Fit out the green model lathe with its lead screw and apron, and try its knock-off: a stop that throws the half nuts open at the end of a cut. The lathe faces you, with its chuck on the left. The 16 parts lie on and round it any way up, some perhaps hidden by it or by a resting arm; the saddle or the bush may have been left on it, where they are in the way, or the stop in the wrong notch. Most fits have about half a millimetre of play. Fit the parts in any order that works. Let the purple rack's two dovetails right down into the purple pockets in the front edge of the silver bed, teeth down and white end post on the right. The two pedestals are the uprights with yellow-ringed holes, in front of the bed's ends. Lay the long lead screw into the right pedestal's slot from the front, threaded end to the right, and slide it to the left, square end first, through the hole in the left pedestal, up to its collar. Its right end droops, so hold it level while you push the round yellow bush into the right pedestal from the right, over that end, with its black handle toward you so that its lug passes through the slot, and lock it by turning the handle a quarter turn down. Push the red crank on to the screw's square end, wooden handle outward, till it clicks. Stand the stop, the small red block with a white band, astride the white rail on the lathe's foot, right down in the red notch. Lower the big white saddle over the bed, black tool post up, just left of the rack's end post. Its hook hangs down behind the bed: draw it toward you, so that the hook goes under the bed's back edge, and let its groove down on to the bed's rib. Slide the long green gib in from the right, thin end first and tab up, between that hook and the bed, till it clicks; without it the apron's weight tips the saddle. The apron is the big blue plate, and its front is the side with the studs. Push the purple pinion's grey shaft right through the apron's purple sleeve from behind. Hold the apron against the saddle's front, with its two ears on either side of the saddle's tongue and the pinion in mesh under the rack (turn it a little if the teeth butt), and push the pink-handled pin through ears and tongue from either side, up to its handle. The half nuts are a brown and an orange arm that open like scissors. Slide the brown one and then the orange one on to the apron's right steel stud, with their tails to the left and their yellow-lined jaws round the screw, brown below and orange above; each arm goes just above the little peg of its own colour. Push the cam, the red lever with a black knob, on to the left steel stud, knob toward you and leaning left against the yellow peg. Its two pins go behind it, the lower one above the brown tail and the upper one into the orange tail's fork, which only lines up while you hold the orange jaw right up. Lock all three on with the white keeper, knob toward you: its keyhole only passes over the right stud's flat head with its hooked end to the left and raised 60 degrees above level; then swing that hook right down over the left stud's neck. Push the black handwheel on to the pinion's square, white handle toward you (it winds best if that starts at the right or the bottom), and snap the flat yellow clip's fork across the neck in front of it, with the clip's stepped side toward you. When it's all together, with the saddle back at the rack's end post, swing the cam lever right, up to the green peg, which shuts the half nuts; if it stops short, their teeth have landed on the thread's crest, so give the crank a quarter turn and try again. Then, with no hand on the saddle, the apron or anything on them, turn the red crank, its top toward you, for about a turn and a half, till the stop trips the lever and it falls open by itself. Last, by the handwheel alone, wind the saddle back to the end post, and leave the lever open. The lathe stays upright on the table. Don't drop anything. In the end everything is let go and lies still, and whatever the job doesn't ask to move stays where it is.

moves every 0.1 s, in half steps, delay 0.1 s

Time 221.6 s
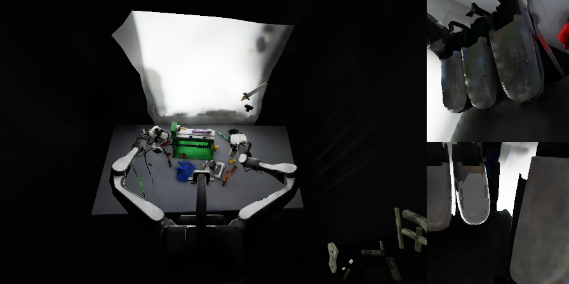C560 R536811419436576511490506401029 L443804437591513540461559571000

L548492498501504490500
L550492498501504490500
L548492500503504492500
L546494500503504492500
